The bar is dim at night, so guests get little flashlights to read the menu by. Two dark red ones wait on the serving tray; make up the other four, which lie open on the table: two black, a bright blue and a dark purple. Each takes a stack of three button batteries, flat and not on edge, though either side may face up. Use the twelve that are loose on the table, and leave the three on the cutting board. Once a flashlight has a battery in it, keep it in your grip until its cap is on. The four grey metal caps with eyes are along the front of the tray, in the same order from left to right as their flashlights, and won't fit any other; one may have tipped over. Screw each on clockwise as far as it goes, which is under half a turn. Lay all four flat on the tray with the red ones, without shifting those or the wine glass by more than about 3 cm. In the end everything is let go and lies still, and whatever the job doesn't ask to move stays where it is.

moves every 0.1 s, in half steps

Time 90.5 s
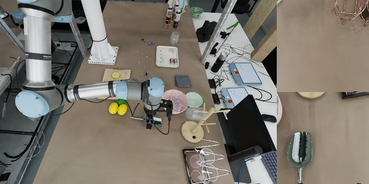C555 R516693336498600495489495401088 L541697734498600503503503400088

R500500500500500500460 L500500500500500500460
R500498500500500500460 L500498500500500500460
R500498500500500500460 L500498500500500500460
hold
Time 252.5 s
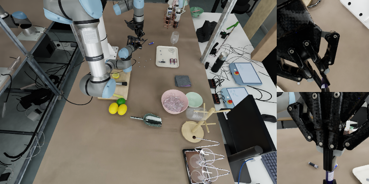C555 R501708536539534586591500458012 L501699534500600501437499577003

L500496500
L500492500500498500497
L500490500
L500490500
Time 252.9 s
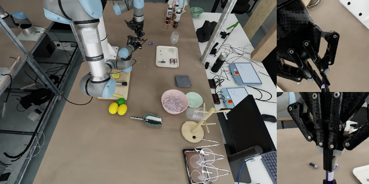C555 R501708536539534586591500459012 L501698534500600501437499578003

L500490500
L502492498
L502492498
L502494498
L502494498
L502494498
L502494498
R500504498 L502496498
R500504498 L502496498
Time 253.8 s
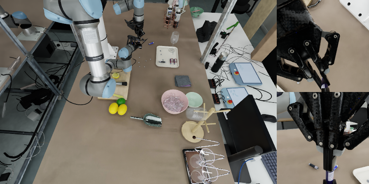C555 R501707536539533586591500458012 L501698534500600501436499577003

R500506498
R500506498
R500506498
R498506498
R498508500 L498500498500500500521
R498508500 L498500498500500500521
R498508500 L498500498500500500521
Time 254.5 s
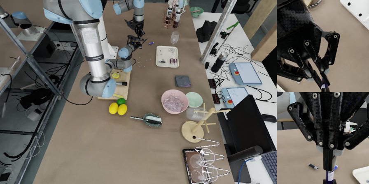C555 R501708536539533586591500458012 L501697534500600501436499577006

R498508500 L498500498500500500521
R498504500 L498504502500500500516
L498508504
L498496504
L498486504
L514466527
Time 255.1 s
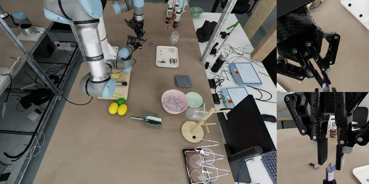C555 R501708536539534586591500458012 L501696534500600501436500577024

L527448550
L529450546
L525464538
L516480525
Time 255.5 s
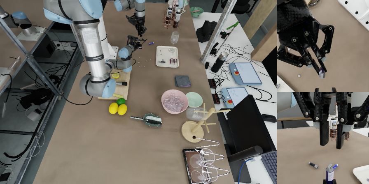C555 R501708536539534586591500459012 L504691538500600501436500577024

L509490513
L505496508
L502498506
hold
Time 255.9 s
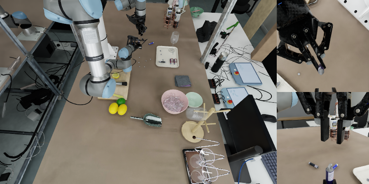C555 R501708536539534586591500459012 L505690539500600501436499577024

hold
hold
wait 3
L511516507502500498500
L536558534505504492500
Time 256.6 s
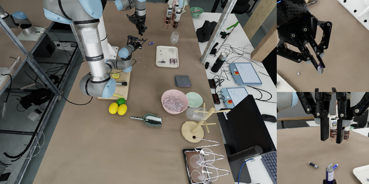C555 R501708536539534586591500459012 L505690540500600501436499577024

L575614575511508481500
L615674629516514473500
L602652615514512475500
L619678656518516471500
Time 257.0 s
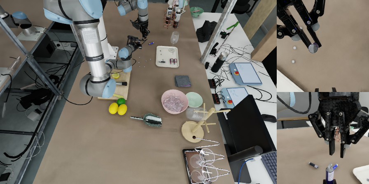C555 R501708536539534586591500459012 L515706551509599506440501580024

L625690692522518468500
L601652660518514475500
L600654684520516473500
L590636682520514475500
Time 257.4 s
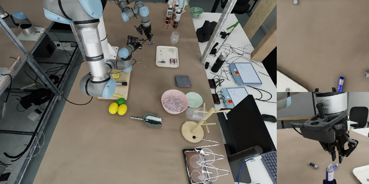C555 R501708536539534586591500459012 L527724569519597512445501583024

L573612660517512479500
L552580619513508483500
L531548574507506489500
L517526541504502494500
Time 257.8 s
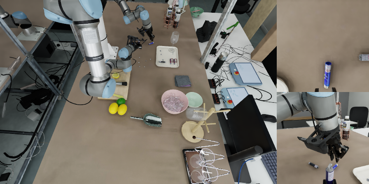C555 R501708536539534586591500459012 L535737587529594517449500586024

L509512519
L505506508
L504502504
hold
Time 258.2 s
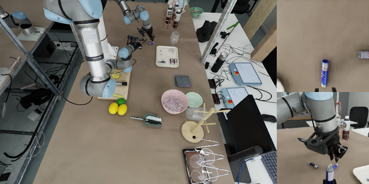C555 R501708536539534586591500459012 L536738589530594518449500586024

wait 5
R502502500498500498490
R506506504496500494490
R513514507489498491490
R523524513483496485490
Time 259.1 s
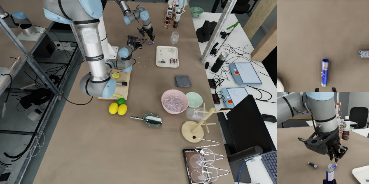C555 R502709536539534585591498459012 L536738589530594518449500586024

R533536516475494480490
R541546519466492472490
R552554523458490467490
R560560526451486461490
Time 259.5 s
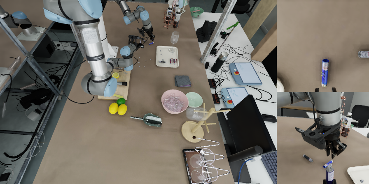C555 R506713539541541582591483463012 L536738589530594518449500586024

R570566527445484458490
R576570527439480456490
R584574524435476454490
R588574522429472453490
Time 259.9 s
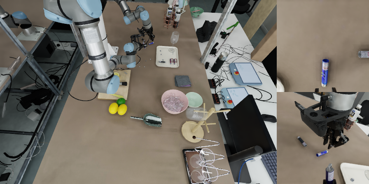C555 R514720541543550575589462474012 L536738589530594518449500586024

R593576518425468453490
R595574514421464455490
R599572507419460457490
R598568501417456459490
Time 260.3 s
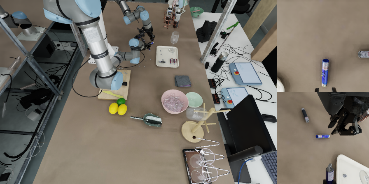C555 R527730544545565561579439506012 L536738589530594518449500586024

R598562495415452464490
R598556489416450466490
R595550484416448472490
R593542478416446476490
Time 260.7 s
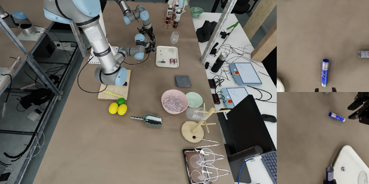C555 R538737543545577545565437543012 L536738589530594518449500586024

R588536472418446479490
R582528468421446485490
R576520465423446489490
R570514463427448495490
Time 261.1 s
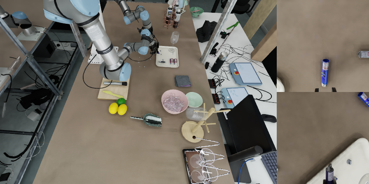C555 R549740539543586528547452574012 L536738589530594518449500586024

R564508462432450499490
R557502460436452502490
R549498461442454506490
R544494461446458508490
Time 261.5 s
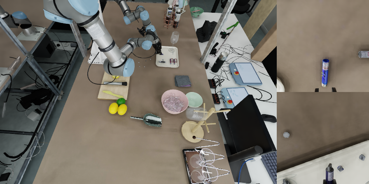C555 R556741535539591512529475592012 L536738589530594518449500586024

R536492464453462509490
R530490468460468509490
R524490472466474508490
R518492477474480508490
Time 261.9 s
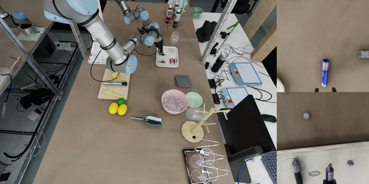C555 R560740531535594501516493598012 L536738589530594518449500586024

R513494483480484505490
R507496487488490503490
R505498492492494503490
R502500496
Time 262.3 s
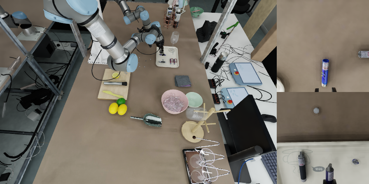C555 R561739529534594497511499599012 L536738589530594518449500586024

hold
hold
hold
hold
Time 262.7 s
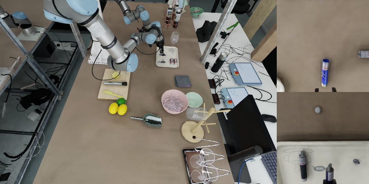C555 R561739529533594496511500599012 L536738589530594518449500586024

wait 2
R500512500
R500524500
R500522500
R500530502
R498536504
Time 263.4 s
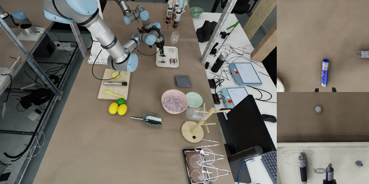C555 R561742528533594496511500599012 L536738589530594518449500586024

R498538504
R496538504
R496534504
R496528502
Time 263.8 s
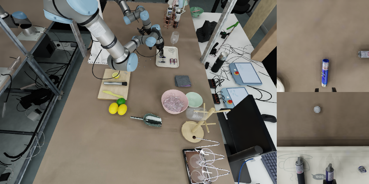C555 R561746528533594496511500599012 L536738589530594518449500586024

R496524502
R498518502
R498514504
R498510504
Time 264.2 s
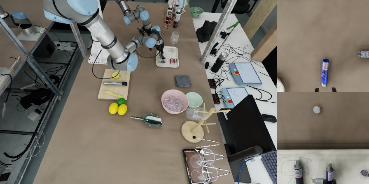C555 R561748528533594496511500599012 L536738589530594518449500586024

R496506504
R496504504
R496502504
R496502502502500500514
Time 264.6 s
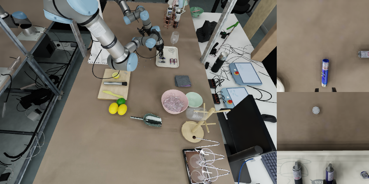C555 R561749529533594496511500599012 L536738589530594518449500586024

R498502502502500500513
R498502500502500500513
R500502498500500500513
R500502498500500500506
